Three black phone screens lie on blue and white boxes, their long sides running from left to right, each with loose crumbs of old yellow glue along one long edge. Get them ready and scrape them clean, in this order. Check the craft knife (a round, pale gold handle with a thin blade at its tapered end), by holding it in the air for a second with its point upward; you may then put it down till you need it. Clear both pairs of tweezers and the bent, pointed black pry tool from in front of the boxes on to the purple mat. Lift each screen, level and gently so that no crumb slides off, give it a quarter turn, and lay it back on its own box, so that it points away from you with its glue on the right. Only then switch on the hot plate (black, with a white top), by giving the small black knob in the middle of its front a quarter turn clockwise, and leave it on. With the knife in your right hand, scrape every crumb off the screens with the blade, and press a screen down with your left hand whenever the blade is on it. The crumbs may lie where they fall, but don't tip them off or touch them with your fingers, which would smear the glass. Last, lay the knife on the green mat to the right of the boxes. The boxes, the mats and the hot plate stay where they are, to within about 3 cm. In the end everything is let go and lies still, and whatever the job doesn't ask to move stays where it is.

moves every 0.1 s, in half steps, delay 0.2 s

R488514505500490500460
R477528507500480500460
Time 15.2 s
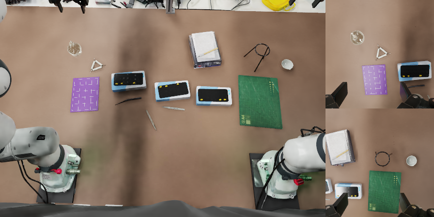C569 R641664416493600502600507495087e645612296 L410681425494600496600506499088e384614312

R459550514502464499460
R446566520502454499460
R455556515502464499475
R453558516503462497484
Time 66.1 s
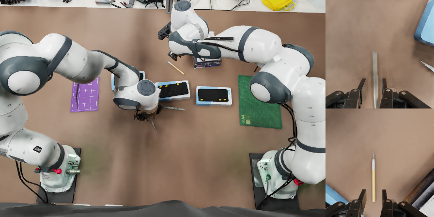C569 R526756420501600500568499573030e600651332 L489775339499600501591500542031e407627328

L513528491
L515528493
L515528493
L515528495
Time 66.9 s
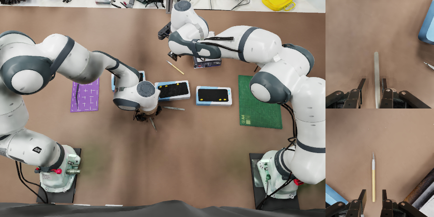C569 R526756420501600500568499573030e600651332 L488777339499600501591501542031e408628329

L517528496
L517528496
L500500500500500500500
hold
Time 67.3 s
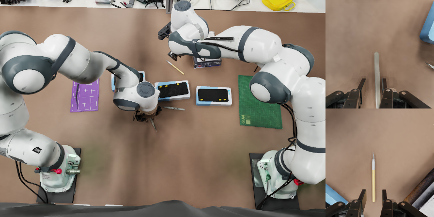C569 R526756420501600500568499573030e600651332 L488778338499600501591500541031e408628329

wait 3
L500498500
L500498500500500500470
L500498500500500500470
L500500500500500500471
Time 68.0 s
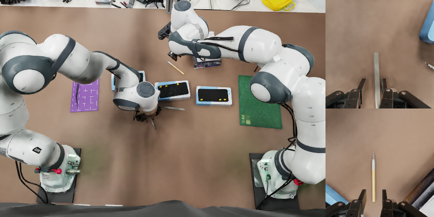C569 R526756420501600500568499573030e600651332 L488778339499600501591500542030e408628329

L499500498500500500485
L499500498500500500493
L499500498500500500493
L499500498500500500493
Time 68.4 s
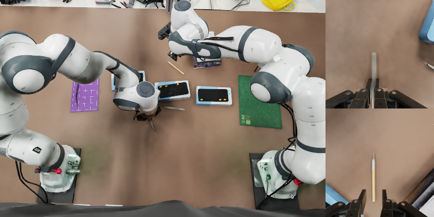C569 R526756420501600500568499573030e600651332 L488778339500600501591500542008e408628329

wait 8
L501474502
L501448502
L495418504
L485398507
L457410518503504503493
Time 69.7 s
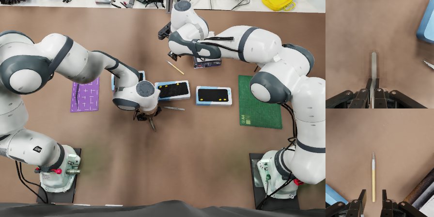C569 R526756420501600500568499573030e600651332 L489775338500600500591500541008e406626328

L430430528503506503493
L415452530503508503493
L408468534503508503493
L409476535501508502493
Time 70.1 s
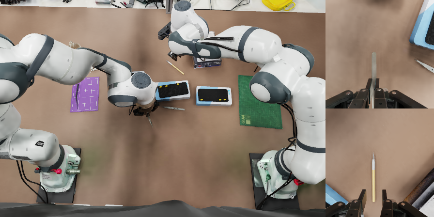C569 R526756420501600500568499573030e600651332 L482762341500600500592500538008e398618317

L413478537502508499493
L439480531503506497493
L439482536507506499493
L439480539509508498493
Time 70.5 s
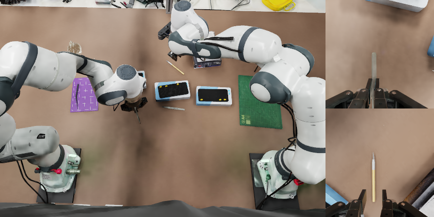C569 R526756420501600500568499573030e600651332 L468760345499600497594502534008e396613304

L433478541507510496493
L450478537507508496493
L447478540507508496493
L452478536506508495493
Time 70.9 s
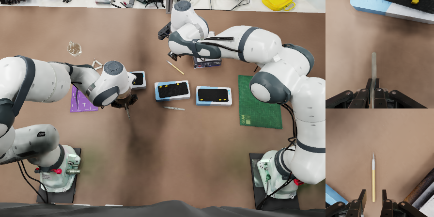C569 R526756420501600500568499573030e600651332 L455760350498600498595503530008e397611292

L443480535503510495493
L460482527503508495493
L457484526502508496493
L455486528500508494493
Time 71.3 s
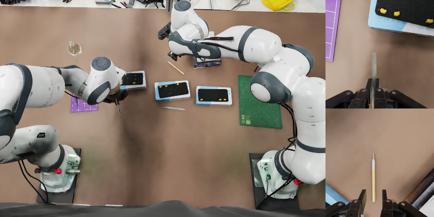C569 R526756420501600500568499573030e600651332 L444759355497600500596503527008e398611286

L445488531500510494493
L463488524500508494493
L458490525502508493493
L455490528502510493493
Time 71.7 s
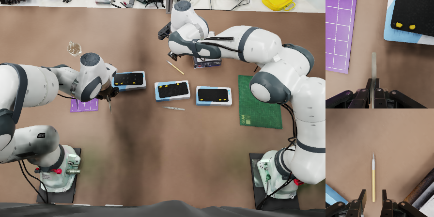C569 R526756420501600500568499573030e600651332 L435759359497600500597503523008e397611285

L442492534502510493493
L457492529502508493493
L453496532500508494493
L446498535500508494493
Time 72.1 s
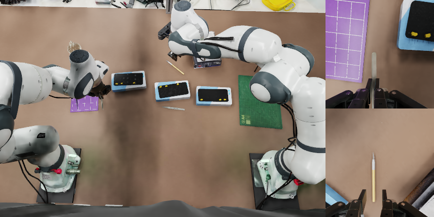C569 R526756420501600500568499573030e600651332 L425759362497600499598503519008e395611285

L434500543502510496493
L447500537502508496493
L445504537500510497493
L442510539500512497493
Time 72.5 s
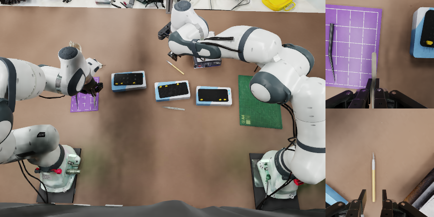C569 R526756420501600500568499573030e600651332 L415759366499600500599502515008e394610286

L433514544500512497493
L449514538499510496493
L456536535498510494493
L466550534498510494493
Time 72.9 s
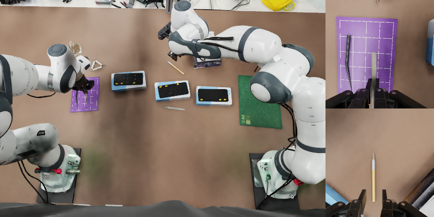C569 R526756420501600500568499573030e600651332 L404759370497600501599502511008e392610288

L481548530498508494493
L495558522496504493493
L507558520496502493493
L514556520498500494493
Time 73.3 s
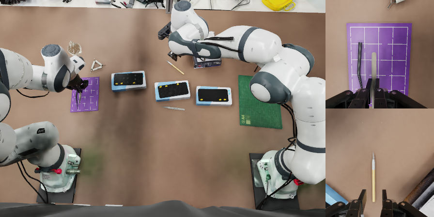C569 R526756420501600500568499573030e600651332 L395764373497600501600503507008e388611297

L517548520498498494493
L518542521498498491493
L517536523499498493493
L515532524499498493493
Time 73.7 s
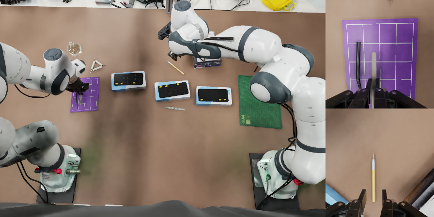C569 R526756420501600500568499573030e600651332 L395771372497600500600503506008e384612305

L514528522498496494493
L515526521498496494493
L515524521
L515524521
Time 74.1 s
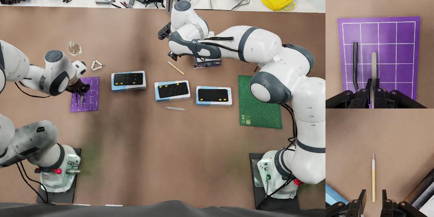C569 R526756420501600500568499573030e600651332 L395773373498600500600502506008e381613310

L517526520
L518522518
L518520518
L520516517500498497518
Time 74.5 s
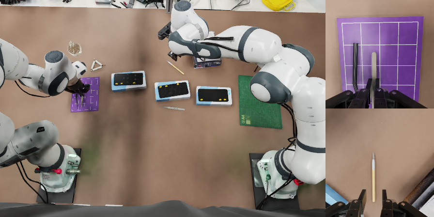C569 R526756420501600500568499573030e600651332 L395775373498600500600502506008e379614312

L518512518500498497518
L518512518500498497518
L518510518500500497508
L516510515
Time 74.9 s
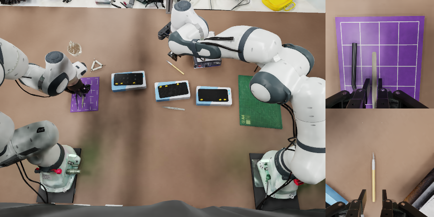C569 R526756420501600500568499573030e600651332 L395776373498600500600502507026e378614314

L512510511
L507508505
L501504502
hold
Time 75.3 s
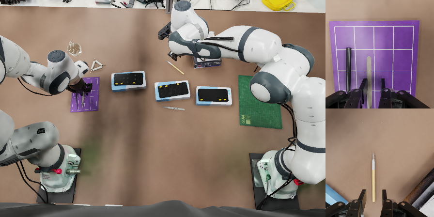C569 R526756420501600500568499573030e600651332 L397777375499600500600501506026e378615316

hold
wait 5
L500476497
L500450497
L505418496499502498505
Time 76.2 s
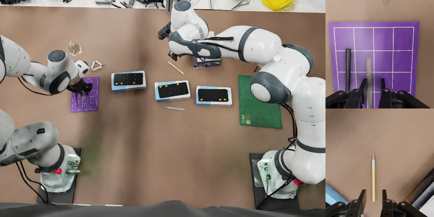C569 R526756420501600500568499573030e600651332 L397777376499600500600500507026e378615316

L501392492500508503505
L517396486502520509505
L538410480506528510500
L552434474505530509500
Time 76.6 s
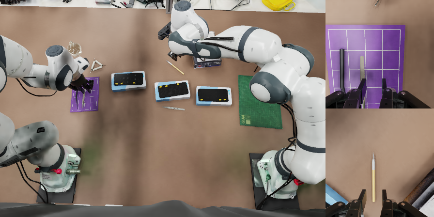C569 R526756420501600500568499573030e600651332 L402769377504600498600496504030e383613308

L568456469502534506500
L572470467500536503500
L568476469498534501500
L573476472500536500500
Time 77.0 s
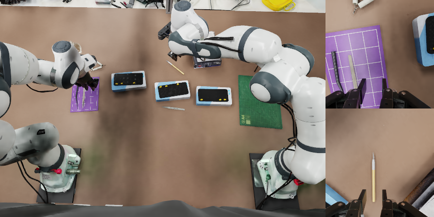C569 R526756420501600500568499573030e600651332 L411762375500600500599500490030e389611298

L579474475500538500500
L574476476500536500500
L577478476498536501500
L580480477498538501500
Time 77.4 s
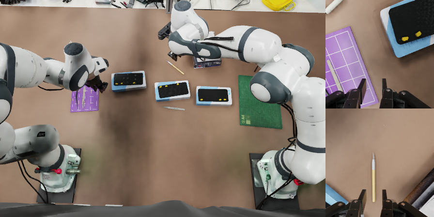C569 R526756420501600500568499573030e600651332 L423761372500600501596500472030e391611297

L574484479497536503500
L578488481497540503500
L581492481497542503500
L577494482496538501500
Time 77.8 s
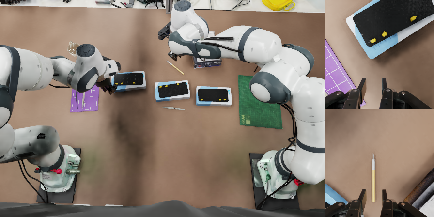C569 R526756420501600500568499573030e600651332 L436758370501600501590500455030e393611296

L580496479496538501500
L583496480496540501500
L578496481497538503500
L583496480495538504500
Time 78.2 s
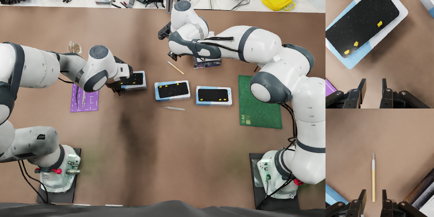C569 R526756420501600500568499573030e600651332 L450758367501600502578500437030e393612301

L585498480495538504500
L581498481495536504500
L585498480494536502500
L587500479497536503500
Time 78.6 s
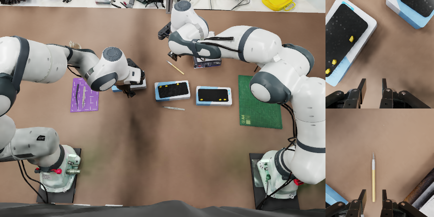C569 R526756420501600500568499573030e600651332 L462758365501600502566501425030e394613307

L581498481497534503500
L584500481497534503500
L585500483498536504500
L579498488498534504500
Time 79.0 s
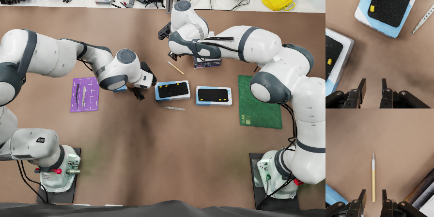C569 R526756420501600500568499573030e600651332 L476758362502600501549500413030e395617317

L583500487498536504500
L587500489498538504500
L582500491498536504500
L586500490498540504500
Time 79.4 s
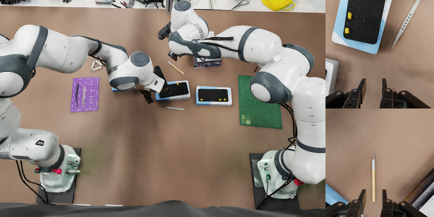C569 R526756420501600500568499573030e600651332 L489759359502600501533500406030e399622325

L587500491498542504500
L583498492500540503500
L589498493500540503500
L591498493500542503500
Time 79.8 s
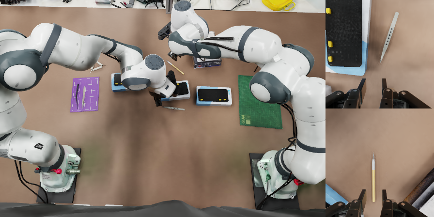C569 R526756420501600500568499573030e600651332 L500761357501600500518500402030e404628331

L586496493500540503500
L580508495500536503500
L570516496500532503500
L555516500500526503500
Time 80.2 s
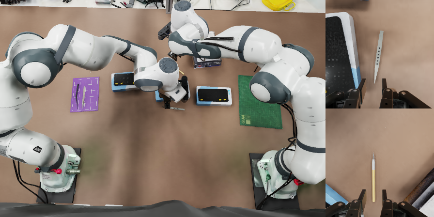C569 R526756420501600500568499573030e600651332 L514764355501600500497500400030e412636337

L537518503498518501500
L522514505500512500500
L512508508501510502500e514508498
L509502508503508500500e510502494
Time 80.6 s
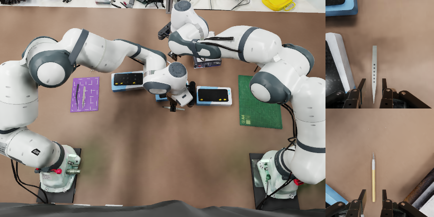C569 R526756420501600500568499573030e600651332 L520770354500600499490499401030e417643340

L512494508502508499500
L512486505503508497500
L512484505503506497500
L512486505503506497500
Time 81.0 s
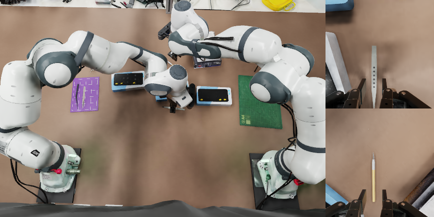C569 R526756420501600500568499573030e600651332 L519775354499600499489499401030e420646341

L512488505502506499500
L512486505
L514482504
L515476505
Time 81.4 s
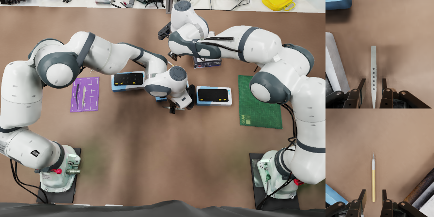C569 R526756420501600500568499573030e600651332 L519778354498600499488499401030e420647341

L514474507503504497500
L512472505503504497500
L512472505503504497500
L510474505
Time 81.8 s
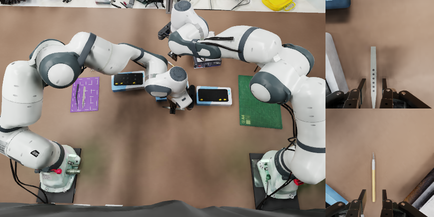C569 R526756420501600500568499573030e600651332 L520778354499600499488499401030e421647341

L505478503
L500482500
L493486498
L490492498
